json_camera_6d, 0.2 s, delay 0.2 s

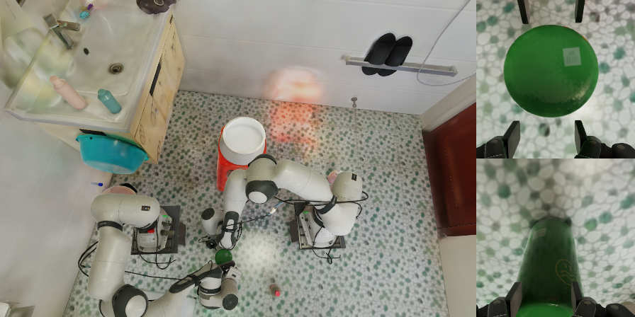R -102 519 1438, 13 71 69, 95 -28 11, 55. L -68 636 1397, -10 6 99, 96 -27 11, 59. Camera 1727, 0 -37 -93
{"right": {"position": [-0.102, 0.519, 1.438], "rotation": [-0.270, -0.646, 0.714, 0.954, -0.280, 0.107], "gripper": 0.055}, "left": {"position": [-0.068, 0.636, 1.397], "rotation": [-0.277, -0.961, 0.027, 0.956, -0.272, 0.111], "gripper": 0.059}}

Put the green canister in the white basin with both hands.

{"right": {"position": [-0.099, 0.540, 1.460], "rotation": [-0.271, -0.648, 0.712, 0.954, -0.281, 0.108], "gripper": 0.056}, "left": {"position": [-0.070, 0.634, 1.425], "rotation": [-0.276, -0.961, 0.027, 0.956, -0.271, 0.110], "gripper": 0.060}}
